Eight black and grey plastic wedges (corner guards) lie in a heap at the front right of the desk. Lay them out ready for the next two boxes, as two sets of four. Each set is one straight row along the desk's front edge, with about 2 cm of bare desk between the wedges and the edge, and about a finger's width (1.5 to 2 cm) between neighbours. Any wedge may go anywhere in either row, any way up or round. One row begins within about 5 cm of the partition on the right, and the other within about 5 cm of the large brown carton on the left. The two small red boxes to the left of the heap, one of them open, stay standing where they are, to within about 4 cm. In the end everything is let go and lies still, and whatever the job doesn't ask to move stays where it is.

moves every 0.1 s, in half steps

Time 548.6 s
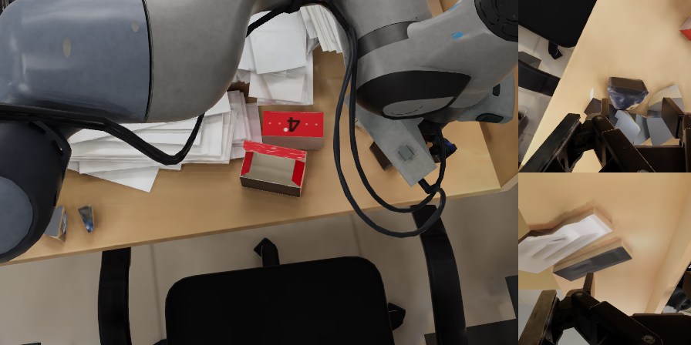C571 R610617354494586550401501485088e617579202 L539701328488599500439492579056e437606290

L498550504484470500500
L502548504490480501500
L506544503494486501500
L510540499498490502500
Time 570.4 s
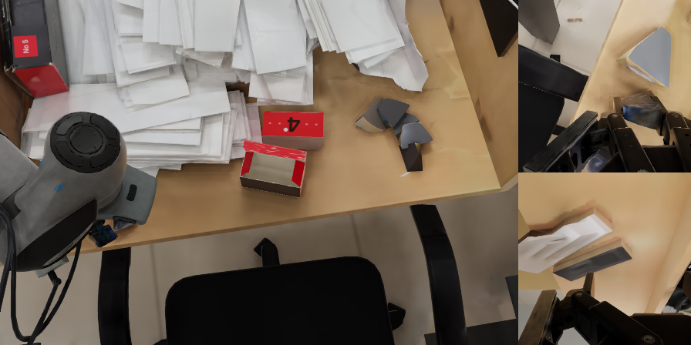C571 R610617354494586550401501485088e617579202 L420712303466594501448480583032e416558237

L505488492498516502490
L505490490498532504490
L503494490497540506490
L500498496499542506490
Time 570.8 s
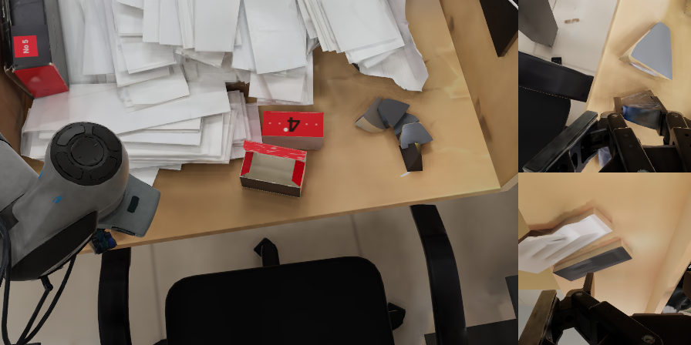C571 R610617354494586550401501485088e617579202 L421711301467594503457482588032e415557235

L498502500502530504490
L495504506502520504490
L491504507502512504490
L491502509502508504490
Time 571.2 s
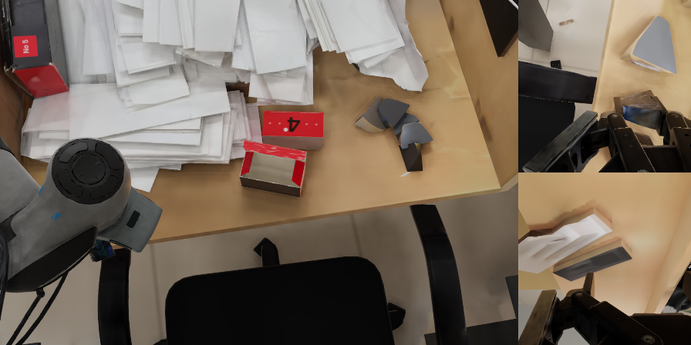C571 R610617354494586550401501485088e617579202 L422712300468594507467482593032e415557233

L491502511502506504490
L489500511502504504490
L489500513
L489500513
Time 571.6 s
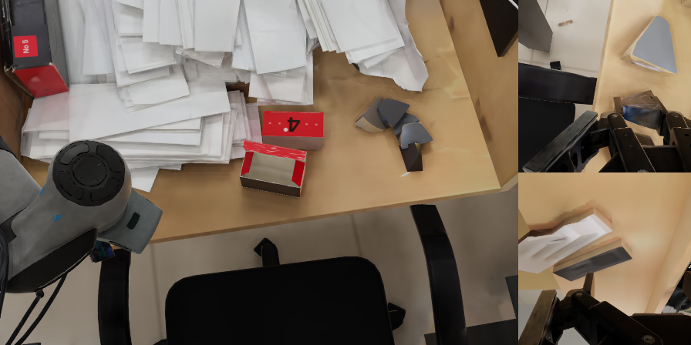C571 R610617354494586550401501485088e617579202 L422712300467594507468482593032e415557234

L491500511
L495498508
L499498506
L502498504
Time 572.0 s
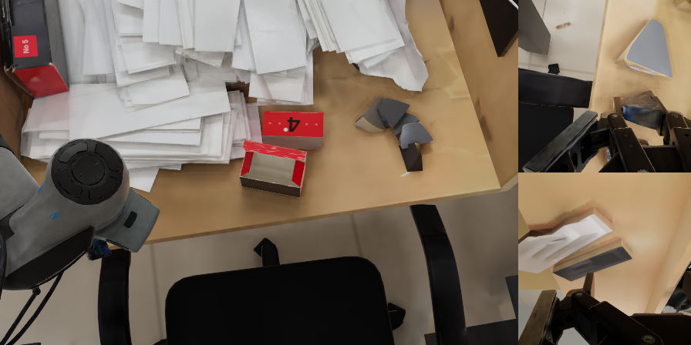C571 R610617354494586550401501485088e617579202 L421713301466594508470482593032e415557234

L504498504
L502498504
L502498504
L500498504
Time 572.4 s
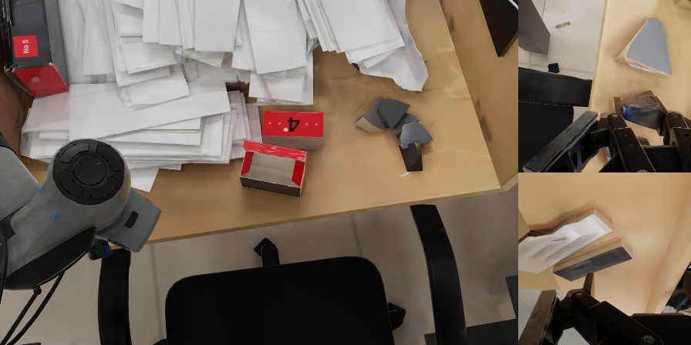C571 R610617354494586550401501485088e617579202 L421712301467594508470481593032e415557234

hold
hold
hold
hold
L498498500500500502524
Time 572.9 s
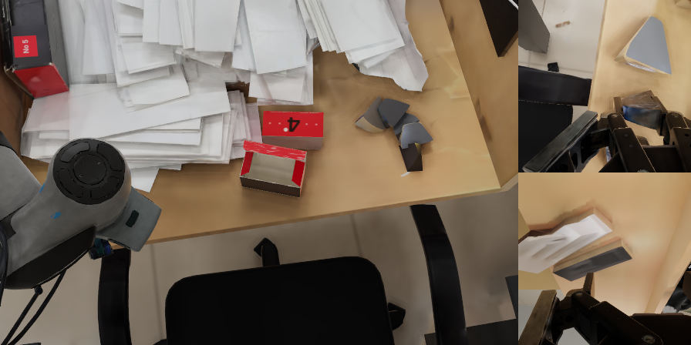C571 R610617354494586550401501485088e617579202 L421712301467594508469481593032e415557234

L498498500500500502524
L498498500500500502524
L498498500500500502516
hold
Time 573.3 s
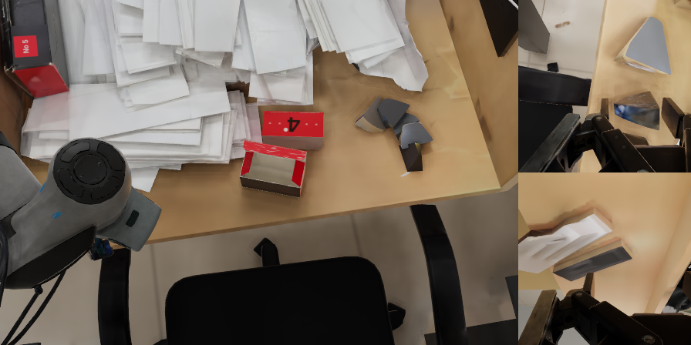C571 R610617354494586550401501485088e617579202 L421712301466594508469481593056e415557234

hold
hold
hold
hold
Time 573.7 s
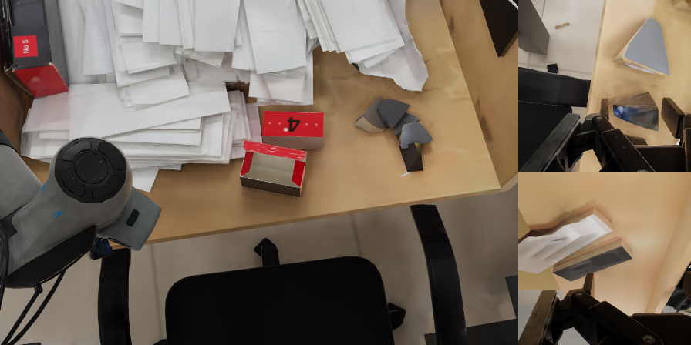C571 R610617354494586550401501485088e617579202 L421712302466594508469481593056e415557234

L502494498
L504488498
L510470497
L516456496
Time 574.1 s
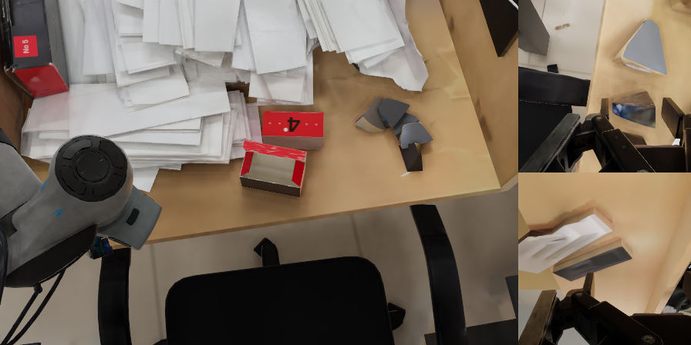C571 R610617354494586550401501485088e617579202 L422710302465593508469481593056e414557232

L525440492
L529432491
L533428491
L535428495
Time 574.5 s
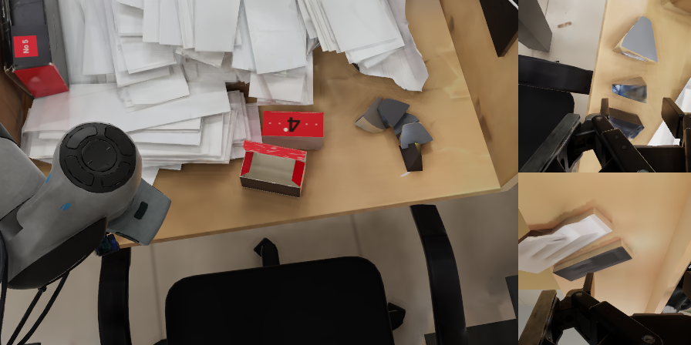C571 R610617354494586550401501485088e617579202 L427700301466594508468480593056e410556222

L548436500504496496500
L562446504507486493500
L560462502507482491500
L566476502507476489500
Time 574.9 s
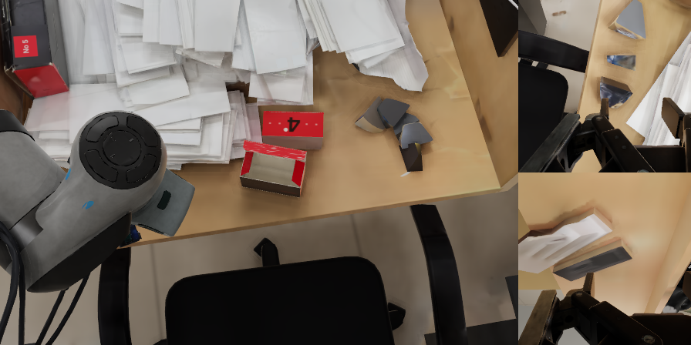C571 R610617354494586550401501485088e617579202 L437691303467594513464475590056e410558214

L574488503507472487500
L582492506507470487500
L560500504503476490500
L564500508501476488505
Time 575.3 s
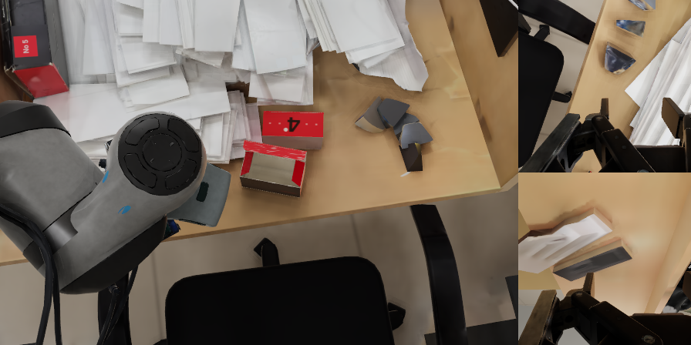C571 R610617354494586550401501485088e617579202 L448688305470594517453469583056e412559213

L569500511503474486505
L583498512503470484505
L566502506499476486500e514496542
L570502507499476486500e516498542
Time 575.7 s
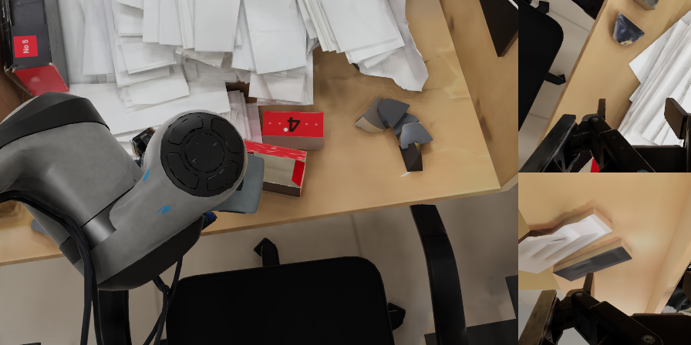C571 R610617354494586550401501485088e617579202 L459686307472594521443466575061e417560215

L575500509501474484500
L587496514504470482500
L569498511500476484500
L573494513500476484500
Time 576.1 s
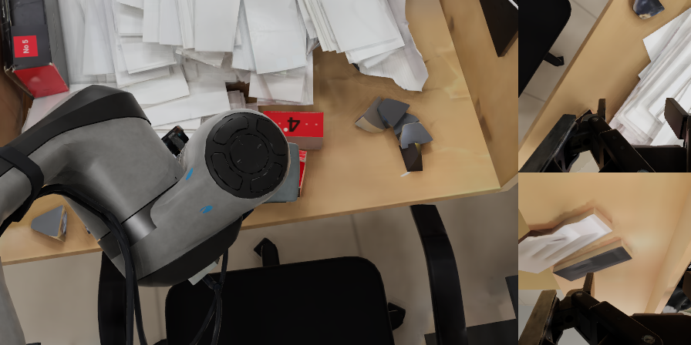C571 R610617354494586550401501485088e617579202 L470685309474594523434465566061e421561217

L577492517501474484500
L588488520505470484500
L568490520505476488500
L568488524509476489506
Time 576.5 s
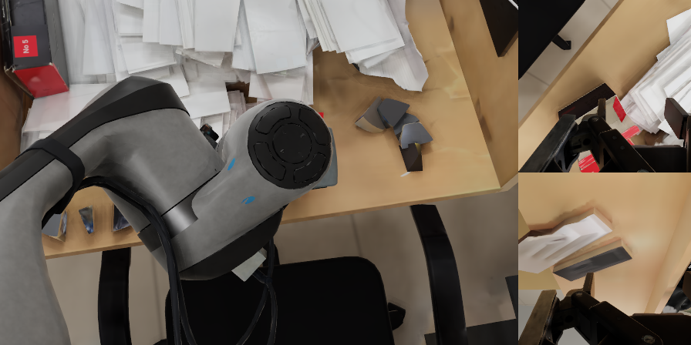C571 R610617354494586550401501485088e617579202 L480684310478595523425468558061e425563218

L574486529511474489506
L585484532513470487506
L569486531509476491500
L573490535511476489500
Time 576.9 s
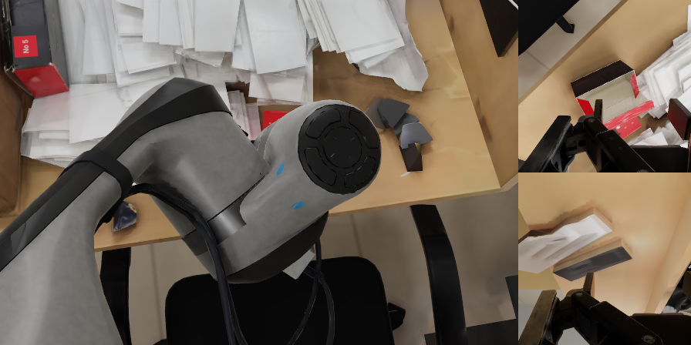C571 R610617354494586550401501485088e617579202 L492682312479594527418468547067e432568216

L579496538511474487500
L593496539512470483500
L573496535509476487500
L577502537509476487500
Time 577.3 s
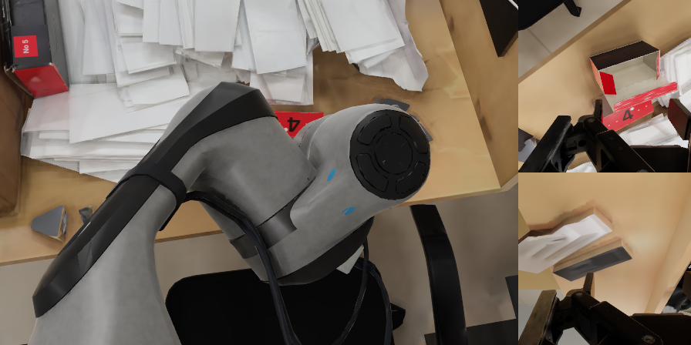C571 R610617354494586550401501485088e617579202 L502683314480593530412470536067e438574215

L583506538510474483500
L595510541510472481500
L577504537508478483500
L581508540508478483500
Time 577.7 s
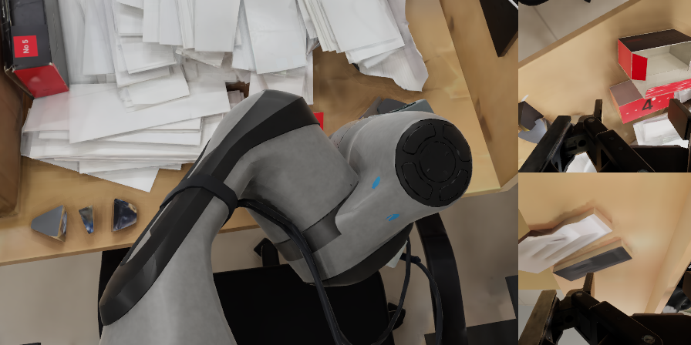C571 R610617354494586550401501485088e617579202 L513687316482593533407473524067e446582216

L587510540508476481500
L599510541510472479500e556574519
L581502540508478483500e545560516
L584506542508478483500
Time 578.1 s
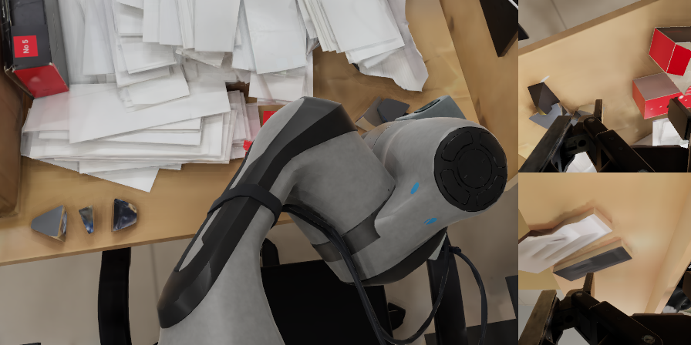C571 R610617354494586550401501485088e617579202 L523691318484592536403478513067e453591217

L590510543508478479500
L600512544508476477500
L583502540506480480500
L585502540508480481500
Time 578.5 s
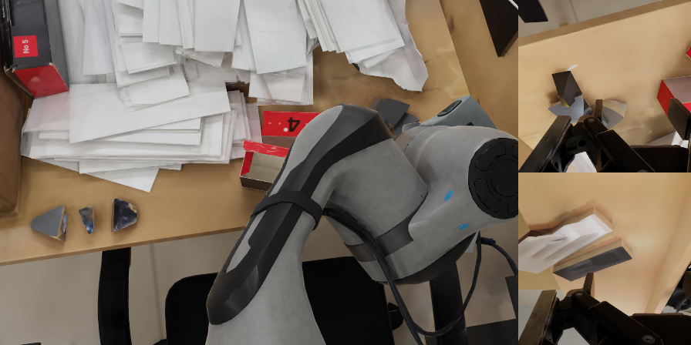C571 R610617354494586550401501485088e617579202 L532696321485591538402483503067e458599219

L585498540508480479500
L585496538506480478500
L573490535506484480500
L567486534504486482500
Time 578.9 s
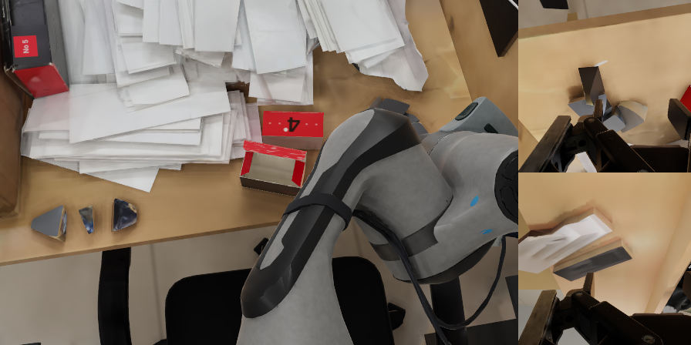C571 R610617354494586550401501485088e617579202 L541701323486590541401488493067e462608222

L561480534504488482500
L557476531502490482500
L554472529502492482500
L548470529501492484500
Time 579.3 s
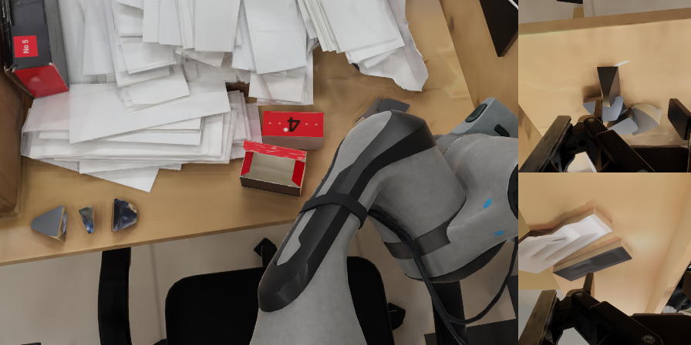C571 R610617354494586550401501485088e617579202 L545704324487590543401491489067e464612225

L542466526501492484500
L542466526499492486500
L542466526500494484500
L544464526500494484500
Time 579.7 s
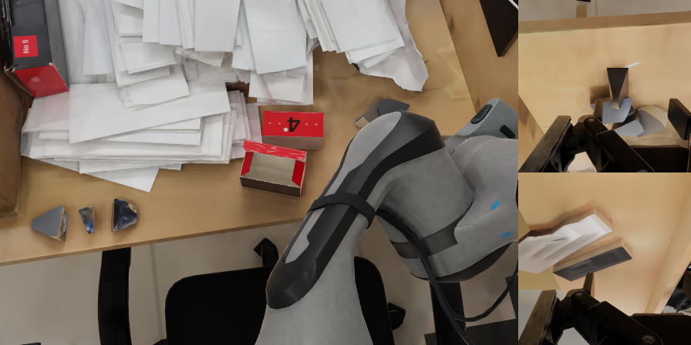C571 R610617354494586550401501485088e617579202 L548705325487589543401493487067e464615226

L538462526499494486500
L534460525499496486500
L530458523499496488500
L528458523499498488500
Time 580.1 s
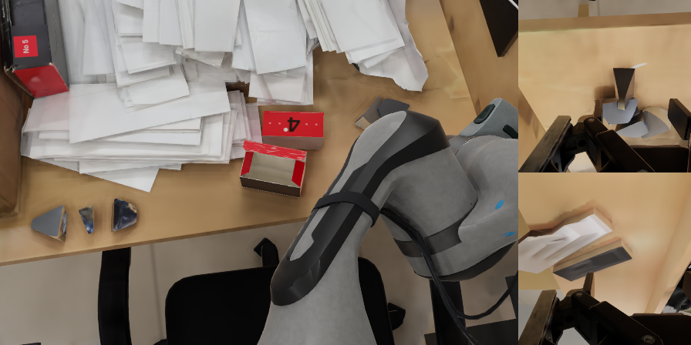C571 R610617354494586550401501485088e617579202 L549706325487589543401493486067e465616227

L526456523499498488500
L526456523499498488500
L520460522499498490500
L513470515499498492500
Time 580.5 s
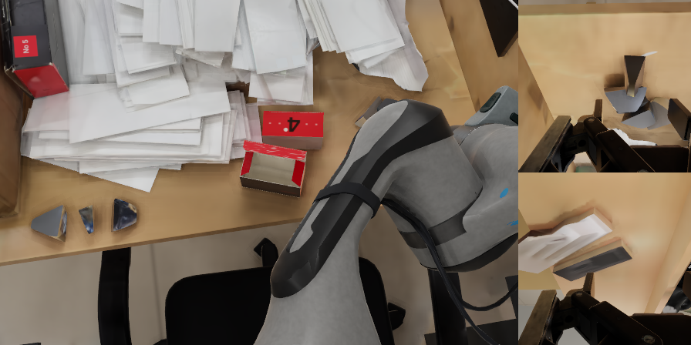C571 R610617354494586550401501485088e617579202 L552702328491590544401498484067e465616229

L506482505
L500492496
L497498492
L497500492
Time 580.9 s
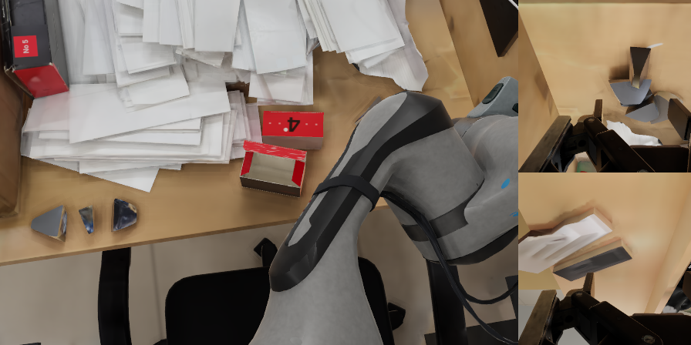C571 R610617354494586550401501485088e617579202 L553700329492590543401499484067e465615230

L495502493
L495502493
L497502494
L496502496
L494500495
L494500497
